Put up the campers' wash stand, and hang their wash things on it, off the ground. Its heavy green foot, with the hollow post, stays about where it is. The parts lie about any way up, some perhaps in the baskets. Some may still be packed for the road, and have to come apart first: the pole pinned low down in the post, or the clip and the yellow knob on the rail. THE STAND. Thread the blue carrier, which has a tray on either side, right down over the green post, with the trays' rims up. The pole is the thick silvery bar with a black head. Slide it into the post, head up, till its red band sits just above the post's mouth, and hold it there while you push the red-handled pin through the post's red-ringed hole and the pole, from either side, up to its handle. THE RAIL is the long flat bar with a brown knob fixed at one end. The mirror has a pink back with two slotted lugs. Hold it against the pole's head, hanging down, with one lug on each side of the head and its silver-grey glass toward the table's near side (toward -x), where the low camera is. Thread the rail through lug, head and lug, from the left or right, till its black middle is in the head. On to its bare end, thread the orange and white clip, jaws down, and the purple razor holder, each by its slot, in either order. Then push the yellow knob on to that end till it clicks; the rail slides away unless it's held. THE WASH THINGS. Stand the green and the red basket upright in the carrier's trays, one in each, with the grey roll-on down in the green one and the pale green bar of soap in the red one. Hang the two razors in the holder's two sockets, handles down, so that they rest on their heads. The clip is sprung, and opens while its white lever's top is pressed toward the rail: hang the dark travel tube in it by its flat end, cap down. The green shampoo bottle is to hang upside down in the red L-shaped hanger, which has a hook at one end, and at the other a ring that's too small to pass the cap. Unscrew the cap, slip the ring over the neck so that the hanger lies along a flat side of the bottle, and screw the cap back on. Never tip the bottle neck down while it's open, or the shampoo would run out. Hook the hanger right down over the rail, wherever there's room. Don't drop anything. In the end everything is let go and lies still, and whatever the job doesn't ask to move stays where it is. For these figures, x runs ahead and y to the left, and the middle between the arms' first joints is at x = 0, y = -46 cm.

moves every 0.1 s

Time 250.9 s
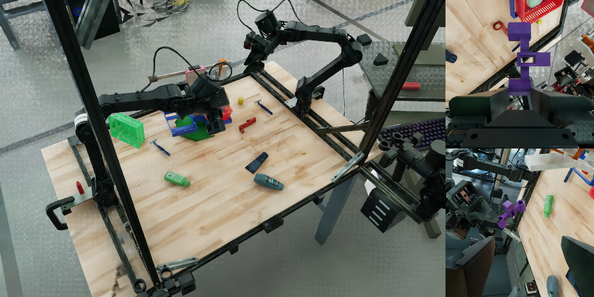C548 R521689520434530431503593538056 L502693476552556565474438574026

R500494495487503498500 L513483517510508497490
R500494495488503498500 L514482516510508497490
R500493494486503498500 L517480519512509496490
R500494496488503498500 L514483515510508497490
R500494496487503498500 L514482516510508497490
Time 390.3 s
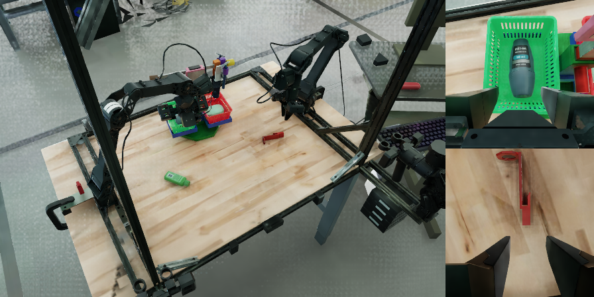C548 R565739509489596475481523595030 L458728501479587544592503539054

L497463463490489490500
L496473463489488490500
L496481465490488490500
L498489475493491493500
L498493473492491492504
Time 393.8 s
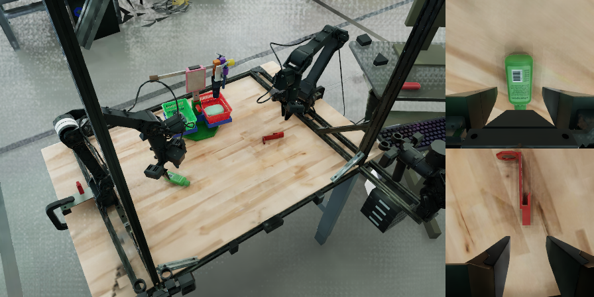C548 R565739509489596475481523595030 L454750444523597489545500589057

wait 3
L502510498
L504519497
L505522497
L505520498
L503512499499500500460
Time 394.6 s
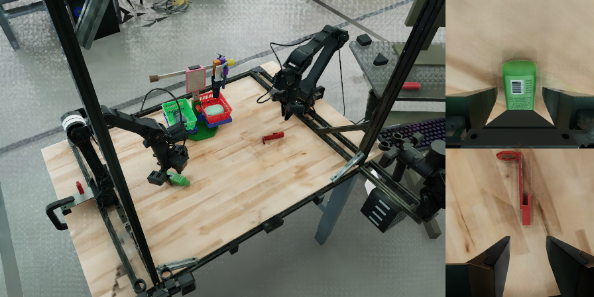C548 R565739509489596475481523595030 L456758443523597489545500589052

L501504499499500500460
L501500500500500500460
L501499500500500500463
L500500499500500500463
L500499501500500499463
L500488500
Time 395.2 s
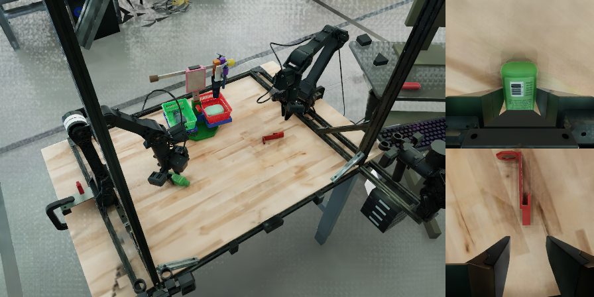C548 R565739509489596475481523595030 L456758443523597488545500589038

L500477500
L501471500
L499472499
L501482500
L501493500
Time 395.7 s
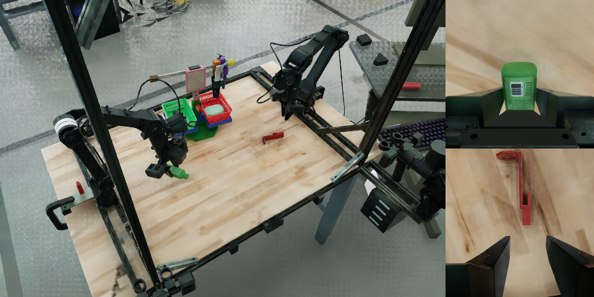C548 R565739509489596475481523595030 L456748443523597488545500589038

hold
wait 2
R488495493500504500500 L506498504501496496490
R475490487499507500500 L512498507501493491490
R469488483499509501508 L515497508501492489490
R469488483499509501508 L515496509501492489490
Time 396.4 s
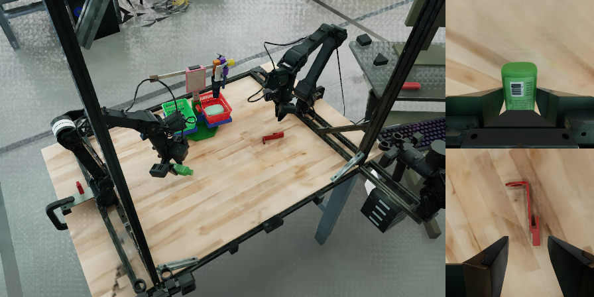C548 R556736504487596475489524596035 L460747445535593492537494593038

R470488483499508501505 L513496508501492489490
R468488484499508501500 L514497508501492489490
R469488483499508500500 L514497508501492489490
R470488483499509500500 L514496508501492490490
R470489484498509500507 L513496508500492490490
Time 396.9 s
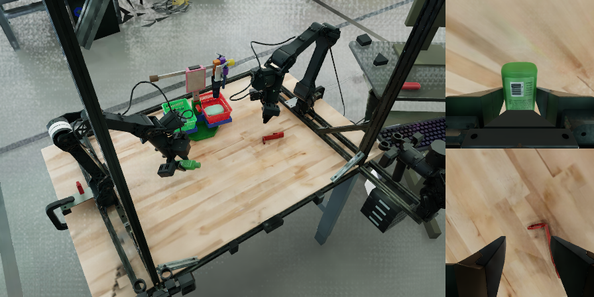C548 R541730495482595475503526597039 L467745450552586500522487597038

R468488484498509501507 L514496508500492489490
R468488484499509501500 L514496508501492489490
R470488483499508500500 L514496509501492489490
R469488484499508500500 L513496508501492489490
R469488484499509500500 L513496508501492489490
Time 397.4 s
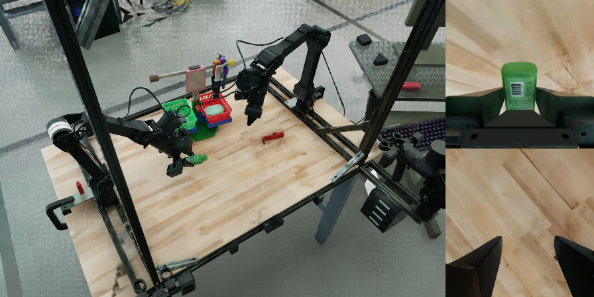C548 R527725487479595476515527595044 L474744453565575508507483598038

R470488484499509501500 L513497508501492489490
R469488483499509501500 L514497508501492489490
R470488484498508500500 L514496508500492490490
R470489484499508500500 L515496510500490488490
R470488484499509500500 L518495511501489485490
